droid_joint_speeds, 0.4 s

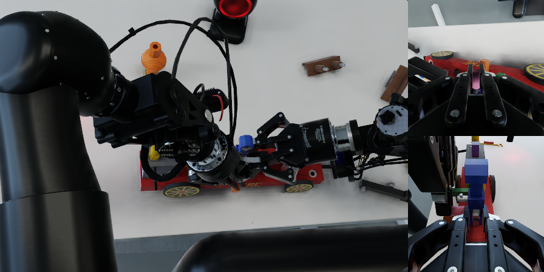R joints 73 -23 -39 73 76 35 -25, 317 -36 100, 2 86 -50, 100 -1 2, 20. L joints -95 8 37 -95 0 -7 9, 270 -18 98, -2 -50 -86, 1 86 -50, 12. Camera 3 197 883, 41 -18 -89, -9 -98 16

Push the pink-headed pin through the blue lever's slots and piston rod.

[0.00, 0.00, 0.00, -0.01, 0.01, 0.00, -0.01, 1.00, 0.02, 0.01, -0.03, 0.01, 0.03, -0.01, 0.04, 1.00]
